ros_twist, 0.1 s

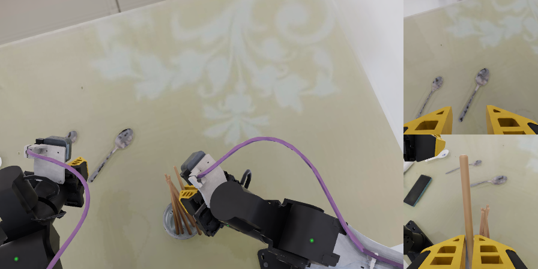R 162 -1 276, 49 62 -62, 62 -74 -26, 4. L 274 209 229, 72 -29 -63, -34 -94 4, 24. Camera 51 -4 1060, 26 -5 -96, -20 -98 0

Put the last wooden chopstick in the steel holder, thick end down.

right_twist: {linear: {x: -0.011, y: 0.022, z: 0.003}, angular: {x: 0.02, y: -0.16, z: 0.11}}
right_gripper: {position: 0.000}
left_twist: {linear: {x: 0.013, y: 0.013, z: 0.005}, angular: {x: 0.08, y: 0.04, z: 0.09}}
left_gripper: {position: 0.024}
